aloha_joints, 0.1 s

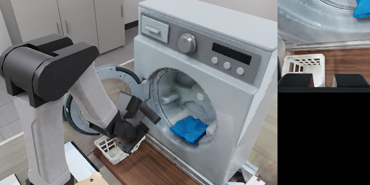R joints 14 99 28 19 -1 19, 300 95 60, 59 17 -79, 0 -98 -21, 5. Camera -41 -324 688, 54 59 -60, 74 -67 0
[0.252, 1.720, 0.486, 0.325, -0.017, 0.330, 0.07]

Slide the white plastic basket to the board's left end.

[0.276, 1.745, 0.496, 0.357, -0.002, 0.358, 0.00]
